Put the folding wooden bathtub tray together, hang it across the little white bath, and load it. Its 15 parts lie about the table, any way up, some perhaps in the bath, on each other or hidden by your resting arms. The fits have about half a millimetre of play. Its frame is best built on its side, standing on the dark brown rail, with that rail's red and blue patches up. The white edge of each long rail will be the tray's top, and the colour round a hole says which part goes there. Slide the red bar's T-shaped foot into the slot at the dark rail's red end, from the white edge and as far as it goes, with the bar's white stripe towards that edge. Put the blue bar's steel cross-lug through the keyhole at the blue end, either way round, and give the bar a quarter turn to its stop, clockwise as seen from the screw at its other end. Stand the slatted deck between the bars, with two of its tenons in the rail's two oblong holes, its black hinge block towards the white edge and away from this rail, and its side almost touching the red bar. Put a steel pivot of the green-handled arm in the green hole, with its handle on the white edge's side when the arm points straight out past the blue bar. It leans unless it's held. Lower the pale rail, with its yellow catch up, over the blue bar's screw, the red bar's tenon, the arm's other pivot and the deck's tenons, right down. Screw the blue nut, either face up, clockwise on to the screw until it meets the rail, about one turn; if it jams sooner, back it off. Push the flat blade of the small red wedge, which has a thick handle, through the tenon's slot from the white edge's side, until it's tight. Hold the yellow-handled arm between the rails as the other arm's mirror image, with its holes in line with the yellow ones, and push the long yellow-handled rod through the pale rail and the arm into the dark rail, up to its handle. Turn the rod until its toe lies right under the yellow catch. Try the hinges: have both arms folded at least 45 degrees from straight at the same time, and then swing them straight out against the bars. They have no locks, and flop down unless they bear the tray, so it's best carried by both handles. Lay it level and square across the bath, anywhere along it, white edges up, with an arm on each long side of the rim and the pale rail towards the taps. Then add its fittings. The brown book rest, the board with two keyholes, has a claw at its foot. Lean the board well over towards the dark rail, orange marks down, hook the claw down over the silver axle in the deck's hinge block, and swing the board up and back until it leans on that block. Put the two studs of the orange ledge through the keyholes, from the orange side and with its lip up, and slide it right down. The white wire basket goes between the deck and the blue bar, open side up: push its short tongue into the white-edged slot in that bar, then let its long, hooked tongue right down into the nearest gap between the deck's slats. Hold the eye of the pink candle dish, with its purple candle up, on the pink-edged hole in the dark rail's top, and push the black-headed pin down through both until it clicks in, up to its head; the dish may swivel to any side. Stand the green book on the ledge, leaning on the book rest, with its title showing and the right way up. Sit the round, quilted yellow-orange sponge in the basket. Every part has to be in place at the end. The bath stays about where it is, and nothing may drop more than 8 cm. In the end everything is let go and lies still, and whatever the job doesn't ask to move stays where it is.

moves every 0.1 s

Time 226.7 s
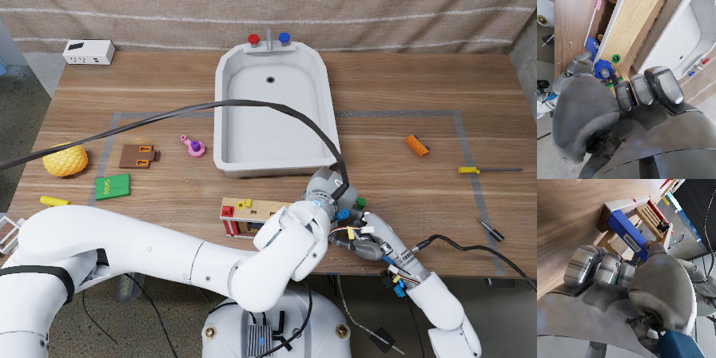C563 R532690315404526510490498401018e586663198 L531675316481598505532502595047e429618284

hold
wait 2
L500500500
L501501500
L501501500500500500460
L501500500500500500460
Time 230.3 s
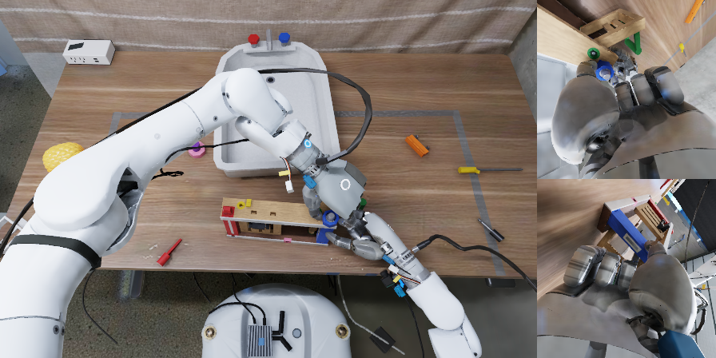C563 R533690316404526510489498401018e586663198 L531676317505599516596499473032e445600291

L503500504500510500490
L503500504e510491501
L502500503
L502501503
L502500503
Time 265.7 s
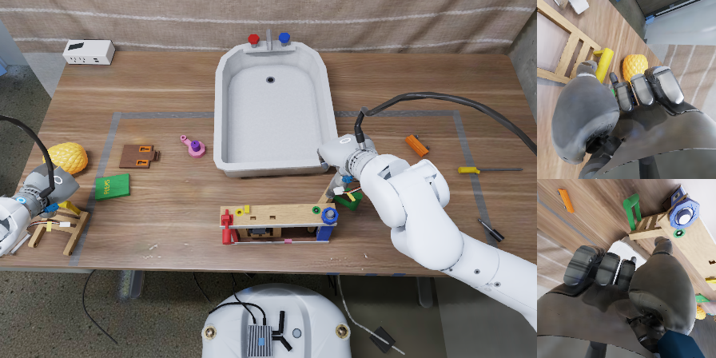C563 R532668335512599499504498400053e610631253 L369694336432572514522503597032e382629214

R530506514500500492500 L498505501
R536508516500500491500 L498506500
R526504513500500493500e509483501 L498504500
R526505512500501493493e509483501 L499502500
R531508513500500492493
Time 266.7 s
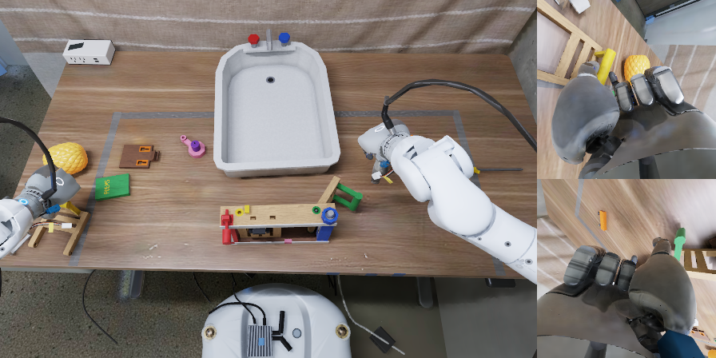C563 R560675346535594498504496400046e617620251 L369696337431572514522503597025e383629215

R527509509500500495500
R527511507499501495495 L500500500500500500488
R530513509499500494495 L500500500500500500488
R536514511499501493500
R527510508500501494500
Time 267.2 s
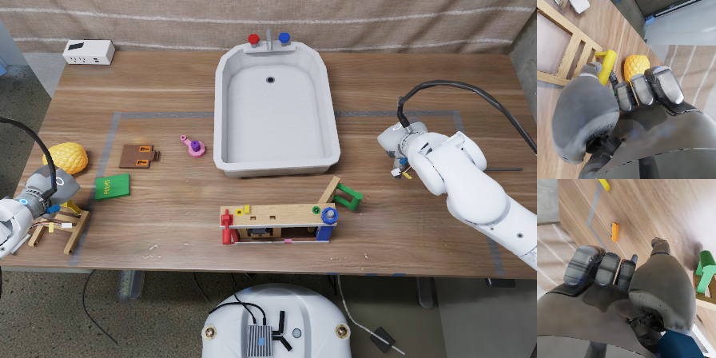C563 R575681351545589497503495400041e619618249 L369696337431571514522503598016e383629215

R526511508500500495500 L500500500500500500487
R529514509499500494500 L500500500500500500487
R537516510499501493500 L500500500500500500487
R525511507499500496500
R526511506499500496500
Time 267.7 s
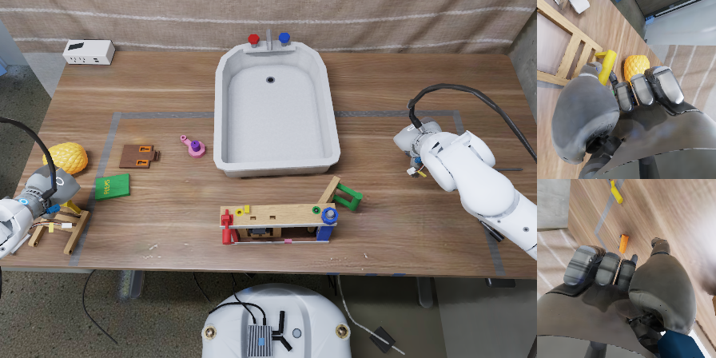C563 R588686355552585497504494400041e620617249 L369696337431571514522503598016e383629215

R531513509500500494500
R536516509500501493500
R526513505499501496500
R525512505499501496500
R529513508500500495500
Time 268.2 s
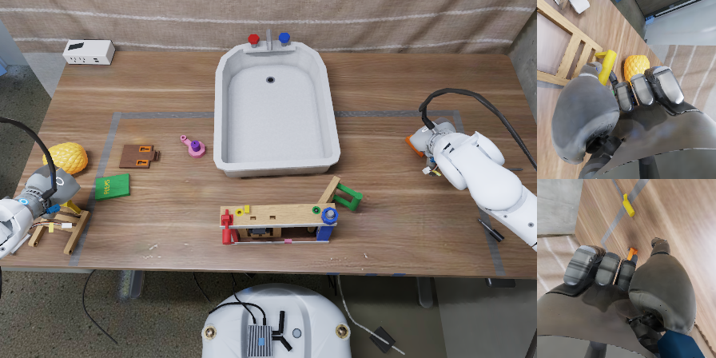C563 R602692358560580497503494400041e620618249 L369696337431571514522503598016e383629215

R532516509499500495500
R524514506499500496500
R520511505500500496500
R517510505500500497500
R516510503499500497500
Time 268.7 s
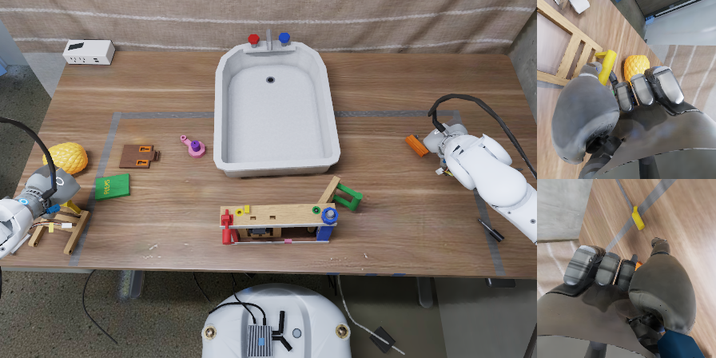C563 R613697361564576496503493400041e619618250 L369696337431571514522503598016e383629215

R513507503
R510506503
R509505502500500498500
R507505501
R505505501
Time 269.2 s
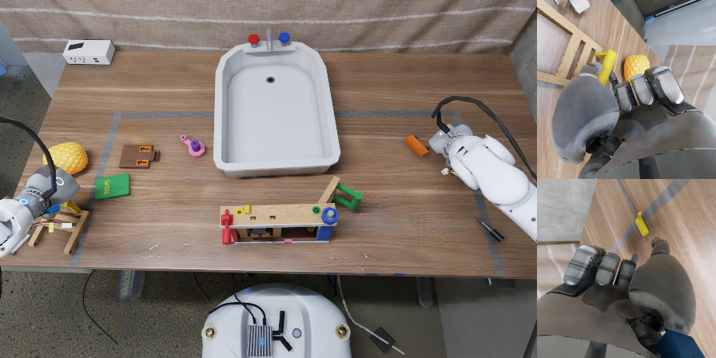C563 R619699362567574496502493400041e618619250 L369696337431571514522503598016e383629215

R506505502499500499500
R507504502
R504503501
R502502500e498505499
Re499505499
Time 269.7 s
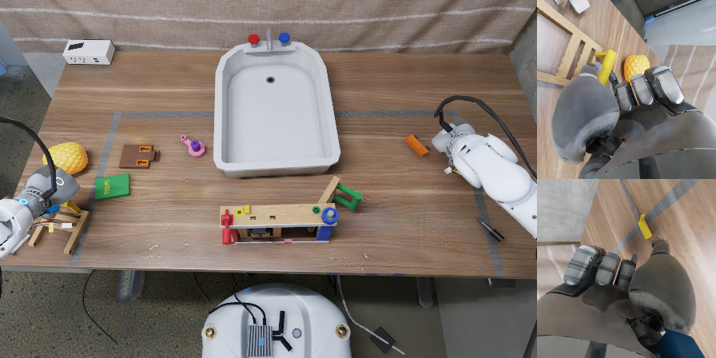C563 R621700364567574496503492400041e618620251 L369696337431571514522503598016e383629215

R500503498
R501504498
R500503498
R500502498
R500502498
R500502498
R500502498
R500502499
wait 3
R510506499503501499494
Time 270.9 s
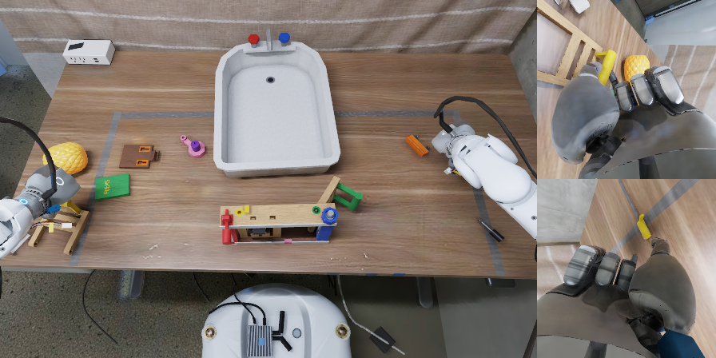C563 R621700364567574496502493400040e618620250 L369696337431571514522503598016e383629215

R519510500506501499494
R522513497506501500500
R519513496503501500500
R514512496502501500500
R511510498
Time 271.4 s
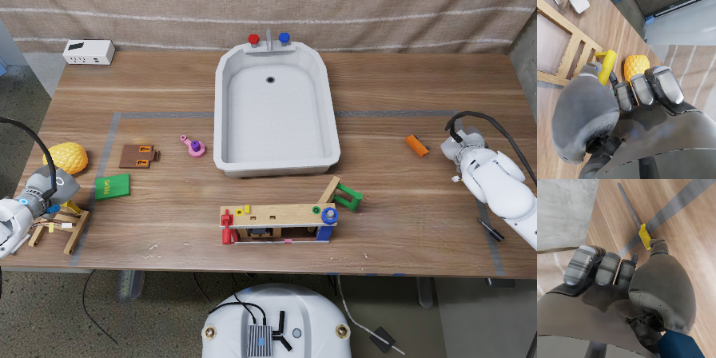C563 R629705363567574501501501400035e619622247 L369696337431571514522503598016e383629215

R509509498501500499500
R506506499
R502507499
R501508499
R501508499
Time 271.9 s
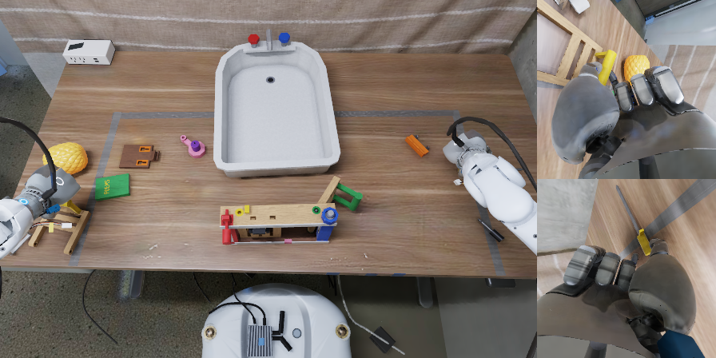C563 R631708363568573502501502400035e618623247 L369696337431571514522503598016e383629215

R501508499
R501507500
R501505499
R500503499
hold
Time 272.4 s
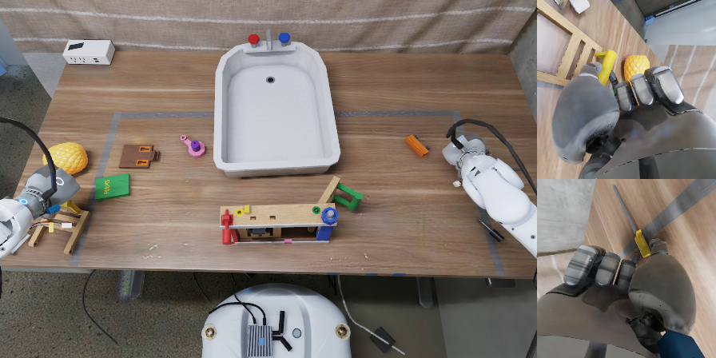C563 R631710363568573502501501400035e618624247 L369696337431571514522503598016e383629215

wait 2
R499502500500500500493
R499502499500500500493
R500502499500500500492
R500502499
R500501500500500500488
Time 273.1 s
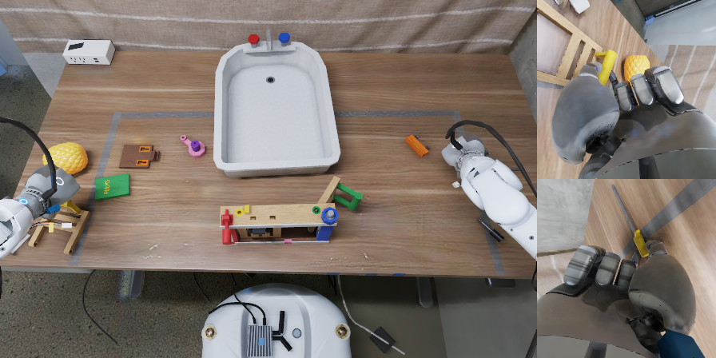C563 R631710363568573502501501400019e618624247 L369696337431571514522503598016e383629215

R500501500500500500490
hold
hold
hold
hold
R500501500500500500489
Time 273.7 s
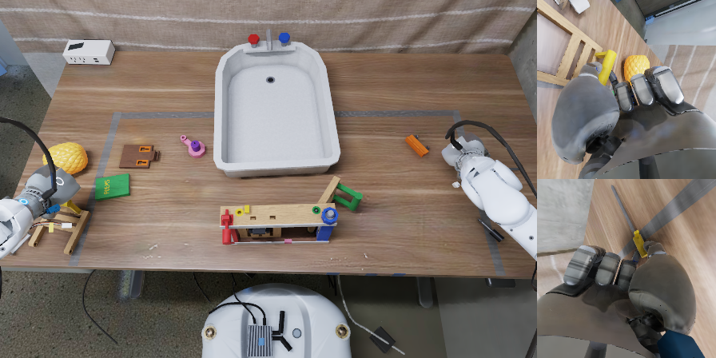C563 R631711363568573502501502400015e618624247 L369696337431571514522503598015e382629215

R500500500500500500489
R499500500500500500489
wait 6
R496484498 L501484498
R492467496499500501490 L502468497
R478456498499500504490 L503457500501500500490
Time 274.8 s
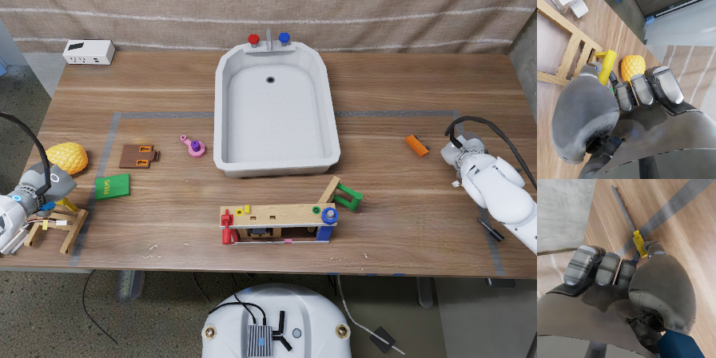C563 R628705360567574499500499400015e619621246 L370689336432572513522503598015e382628214

R464452501499501505490 L504456501502500499490
R460459502499501505490 L511471506503498495490
R466466503499501504490 L516484511503496492490
R471470502499501504490 L521492514503495490490
R478477503500500503490 L516494512503496493490
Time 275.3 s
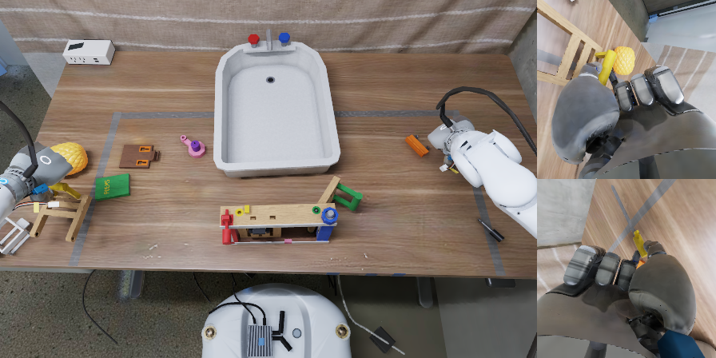C563 R611690360561579495499495400015e620617248 L376678339440579512516497599015e382627216

R478477503500500503490 L516496511503496492490
R475476501499501503490e495503506 L519498512503496490490
R469471502499501504490e494503509 L522497514503495490490
R477479503500500504490 L515498511502496493490
R477480502499500504490 L517498510503497492490
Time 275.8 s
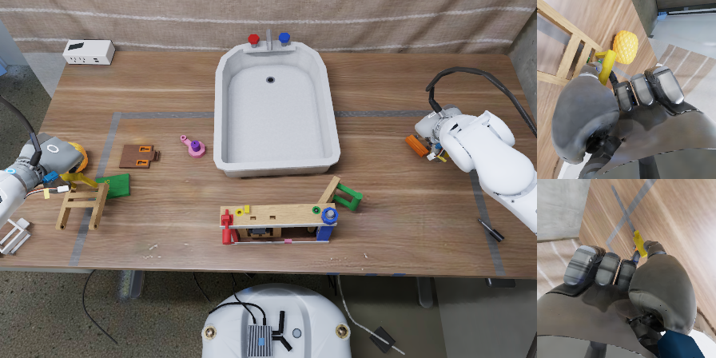C563 R600682359557582491498491400015e618618251 L385678344451587511507492599015e384632219

R474477500499501504490 L519499510504496490490
R468472502499501504490 L523499511504495489490
R477478502500501503490 L517499508502497493490
R476479502500501504490 L517499508502497493490
R473478500498501504490 L519499509503495491490
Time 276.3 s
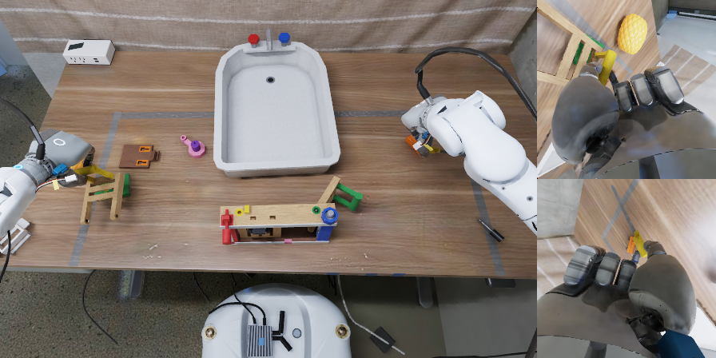C563 R587673358551585487496487401015e615617256 L393678348464593511498487599015e388638220

R467475501498501505490 L524500509504495489490
R476479503500501504490e495488513 L518500506503497492490
R476480502500500504490e496485513 L517501505502497492490
R475479500499501503490 L519501506503495490490
R469476500498501504490 L523501507504495489490
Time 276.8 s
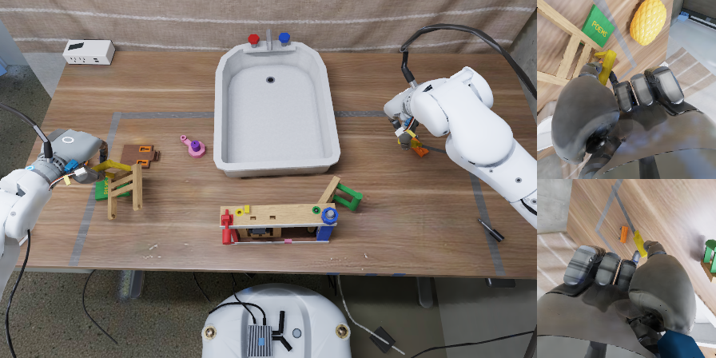C563 R574665357545588482495483402015e612614263 L402678350480597513487484598015e393645220

R475482501499500504490 L517501504503497492490
R475483501499501504490e493484514 L518502503502497492490
R472482499497502504490e492480516 L520503503503495491490
R468477500498501504490 L524505503503495489490
R477482502499501503490 L518504501502497492490
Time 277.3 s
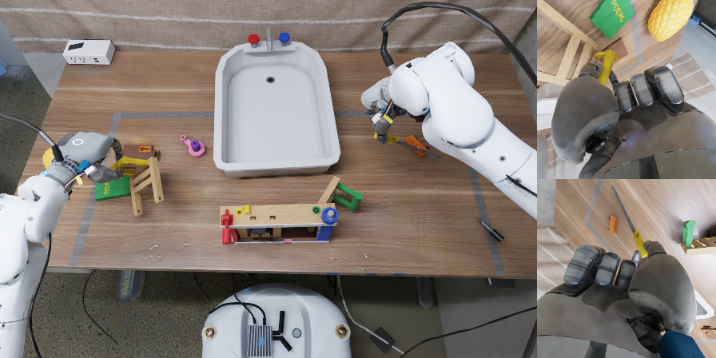C563 R559658357537590478495478403015e607608271 L412680352494598516477483596015e399651219

R477485500499501504490 L517504500502497492490
R472485498497502505490 L520504500503495491490
R466482499497501505490e487475516 L524506500503495489490
R477484502 L518505499502497492490
R477485502499501503490 L517505498502497492490
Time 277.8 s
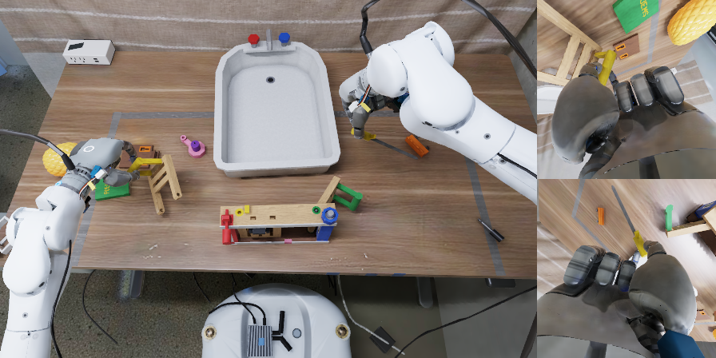C563 R547653355531591473496473404015e602601276 L419682352506598519469484594015e406657217

R471488499497502505490 L520505498503495491490
R465487498497502506490e483483513 L524507497503495489490
R476489500498502504490e489483509 L518506497502497492490
R476490502499502504490 L517506497502497492490
R470492500497502506490 L520506496503495491490
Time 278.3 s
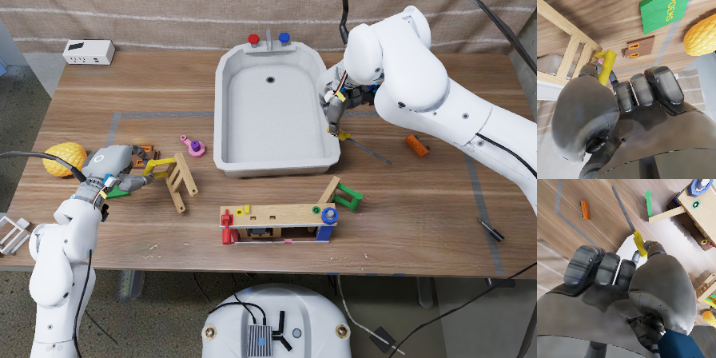C563 R531649354521592466495466406014e595595282 L428684351521595525458485590015e415662212

R463493497496502507490 L524509494503495489490
R474493500498502505490e488485507 L518507495502497492490
R474497498497501506490e489484506 L517508494502497492490
R473497501497502506490 L520507494503495490490
R466499499496503507490 L525511491503495489490
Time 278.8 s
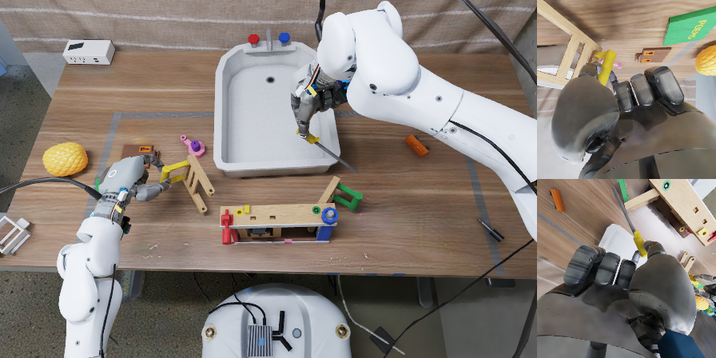C563 R515649353509591459497459409014e588593286 L438687348533589532449489585015e425666206

R474499499497502505490 L519508493502497492490e514503487
R474505498497502506490e488494504 L518508492502497492490
R470509498496502507490e487496504 L519509491503495491490
R469510498496502506490 L525513488502495489490
R477506499497502505490 L519510491501497492490
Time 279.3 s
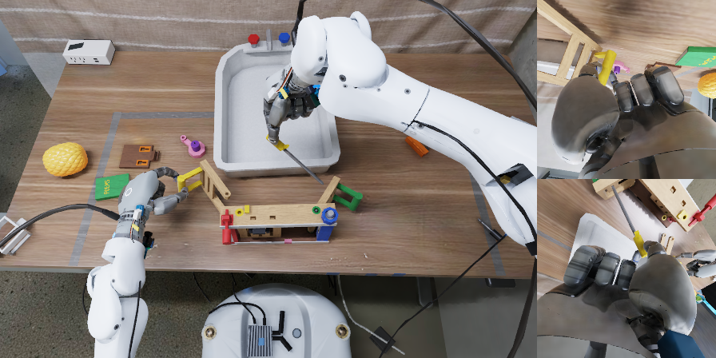C563 R501652351498588453499453412014e580593289 L447692344544581538441495581015e434667198

R477512497496502506490 L518508491502497492490
R474517498495503508490 L519508491503495490490
R471520496494503508490e487513501 L524513488502495489490
R479516497496502506490e491508501 L519512490501497492490
R485513499498502504490 L510507494500499496490
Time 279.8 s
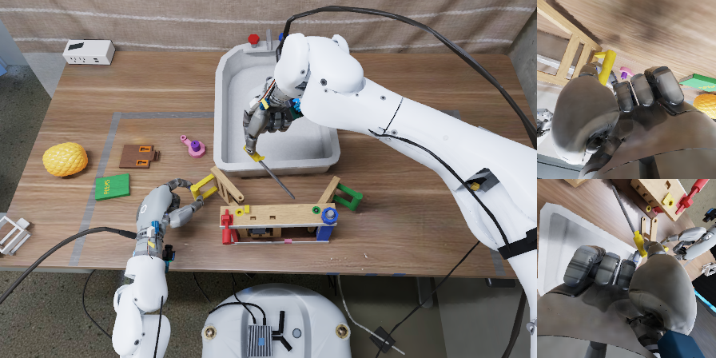C563 R489660350487584448502447415014e574599290 L455695340552573544435501576015e443667193

R486513499497502504490 L502502498
R486513498497501504490
R489510499498501504490
R491507500498501503490
R493505500498501503490
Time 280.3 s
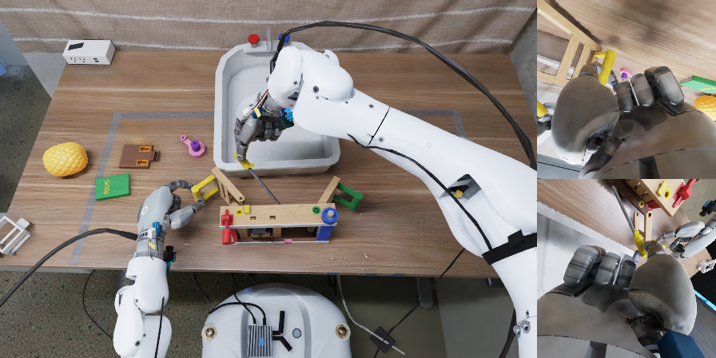C563 R483665349482581444503444417014e571604290 L455696340553573544435501576015e443667192

R493504500
R494504501499501502490
R494504500
R494504501499501502490
R496502501
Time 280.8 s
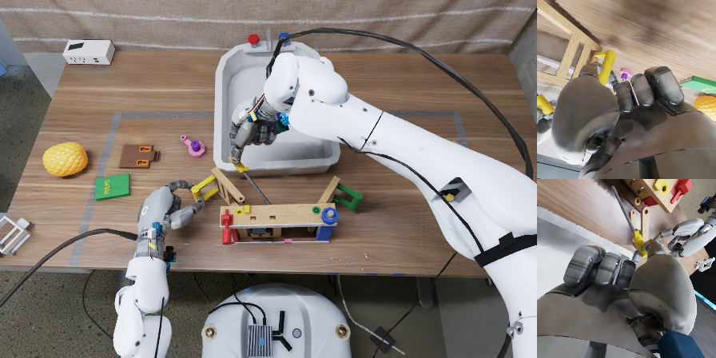C563 R481668348479580443504443418014e570606290 L455696340553573544435501576015e443667192

R498500502
R499498502
R499498502
R500498502
R500498502
R500498502
R500498502
R500498502
hold
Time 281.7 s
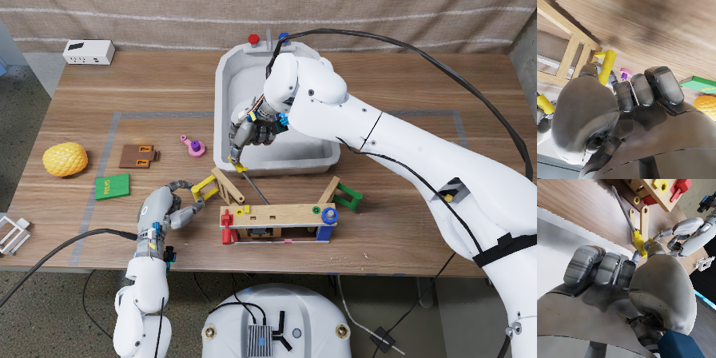C563 R480668349479579443504443418014e569606290 L455696340553573544435501576015e443667192

hold
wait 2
L500500499500502499490
L500500499499504498490
L498502497499503499490
L498500496
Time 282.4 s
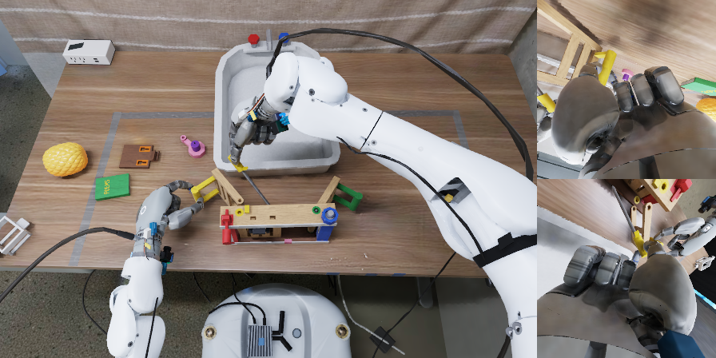C563 R480668349478579443504443418014e570606290 L455695339556572541438503578015e441667192

L500500495
L500501494
L500500496
hold
hold
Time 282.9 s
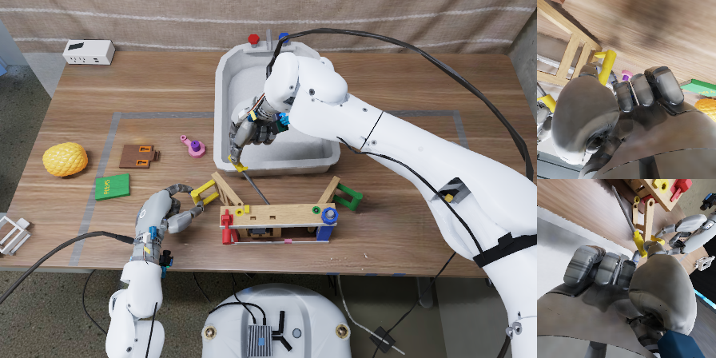C563 R480668349478579443504443418014e570606290 L455696337556572541438503579015e441667190

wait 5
L501501499
L501501498502499500490
L501500498
L501502497502500500490
L501502497503500500490
L501503496
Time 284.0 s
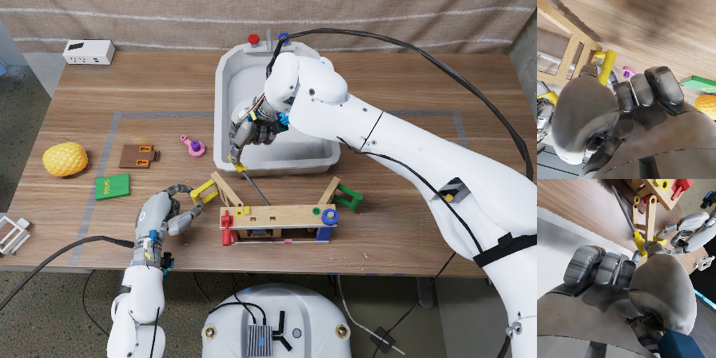C563 R480668349478579443504443418014e570606290 L455694336555570546437499578015e442666188

L500504496502500500490
L500503496
L500503495
L500503495
L501501496
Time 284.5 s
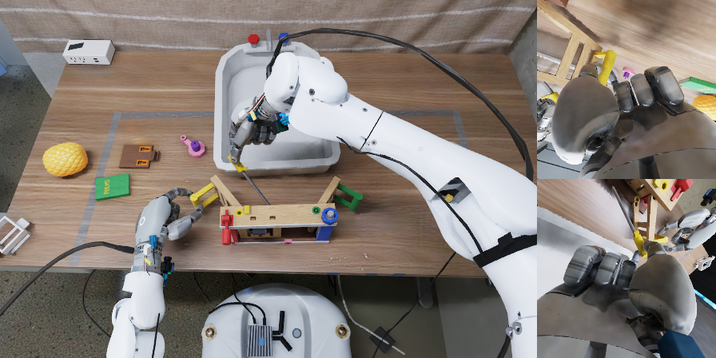C563 R480668349478579443504443418014e570606290 L455695335555569547437497578015e442666187

L501501496
L500500496
L500500497
hold
hold
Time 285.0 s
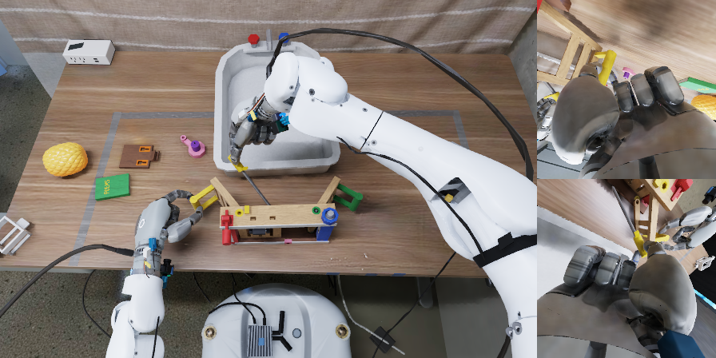C563 R480668349478579443504443418014e570606290 L455695333555569547437497578015e442665185

hold
L501501498
L501500497
L501500496
L501500495
L501500495
L500500496
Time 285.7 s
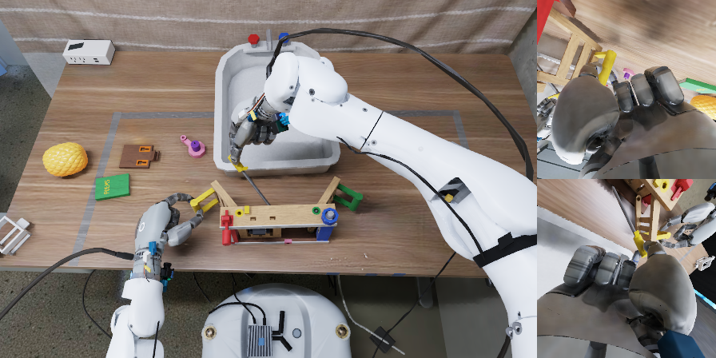C563 R480668349478579443504443418014e570606289 L456695331556569546438498578015e442665183

L500500498
hold
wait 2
R501481506505502506490
R501462512511503511490
R503454509513503513490
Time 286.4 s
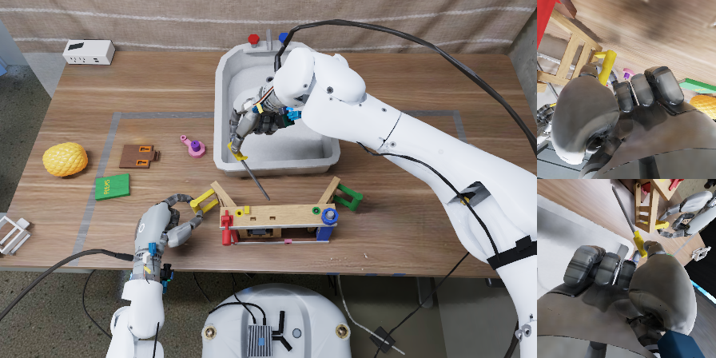C563 R481658352469582452506452413014e577607288 L455695331555569547438498578015e442664183

R502457501513503514490
R503464490513503514490
R503468483513503513490
R503475471512503513490
R503478464512503513490
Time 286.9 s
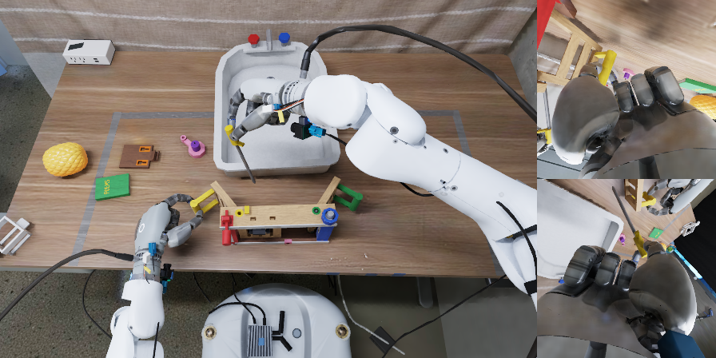C563 R482640347448582476508477403014e593616278 L455695331555569547437498578015e442664183

R504487459510502512490
R503492458509501510490e520537466
R503496462507501508490e515533468
R501499475503501505490
R501501480502501504490
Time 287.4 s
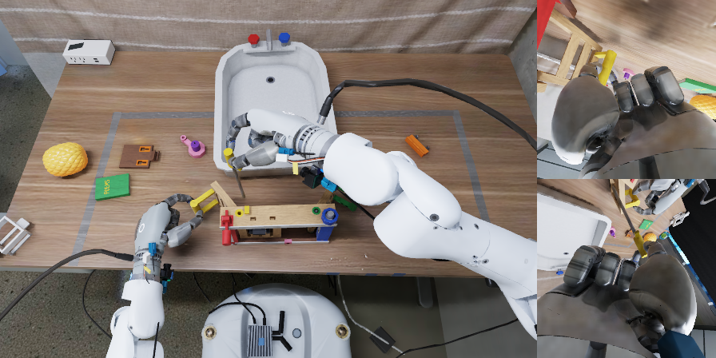C563 R482636332437577489507492401014e601630265 L455695331555569547437498578015e442664183

R502499482503501504490
R501500480503500504490
R501500483503500503490
R501500486502500502490
R500500489502500502490
